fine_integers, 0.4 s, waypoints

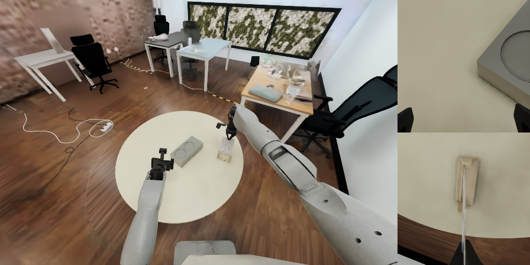R 718 -160 199, -23 7 -97, 93 -27 -24, 2. L 587 285 133, 76 8 -64, -2 -99 -14, 89. Base. Camera 159 63 893, 66 -1 -75, -1 -100 1
71833,-16002,19904,-23443,-17680,2100,172,58736,28461,13327,-27419,1160,-12653,8941,0,0,0

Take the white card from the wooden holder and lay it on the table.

72956,-16544,22951,-23541,-17701,1921,0,58736,28461,13327,-27423,1159,-12644,8941,0,0,1
